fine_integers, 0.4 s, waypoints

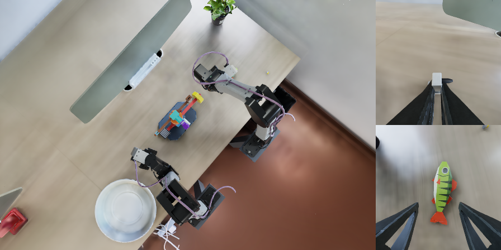R 346 -321 63, 2 -55 -84, -99 13 -11, 73. L 417 236 35, 84 22 -50, 26 -97 0, 10. Camera 240 50 1176, 7 -7 -100, -75 -66 0
34573,-32129,6347,17528,-20699,6383,7295,41701,23640,3544,-25917,-3397,-14962,962

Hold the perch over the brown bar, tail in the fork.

33859,-32146,6023,17422,-20600,6087,7437,41700,23639,3532,-25930,-3391,-14941,0
